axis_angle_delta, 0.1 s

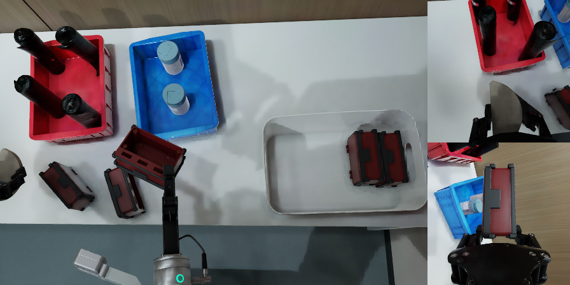R 554 -51 212, 96 15 -24, 27 -20 94, 46. L 562 264 192, 63 -6 -77, -1 -100 7, 45. Camera 459 -194 861, 25 10 -96, 4 -100 -9

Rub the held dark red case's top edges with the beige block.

right position: 0.1 -2.0 0.0; rotation: 0.61 0.54 -0.58 6.3; gripper: 0.0
left position: -0.3 2.8 -2.1; rotation: 0.35 0.71 -0.60 5.0; gripper: 4.1
